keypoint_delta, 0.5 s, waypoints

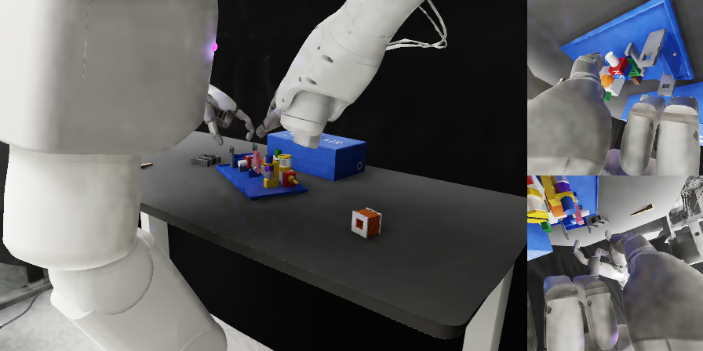R 4 191 947, -43 76 49, -41 32 -85, 28, tips -42 -81 195, -39 -115 195, -19 -80 97, 0 -82 92, 20 -87 81. L -85 256 1138, 19 93 -32, 82 3 56, 71, tips -53 61 200, -52 144 200, -17 78 100, 1 80 93, 21 82 84. Camera 347, 0 30 95, 100 0 0

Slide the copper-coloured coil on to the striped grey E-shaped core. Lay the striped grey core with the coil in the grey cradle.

R500500500502499504498502496t500500500i500500500m500500500l500500500 L360554602546472532595476472t500501500i500500500r500500500
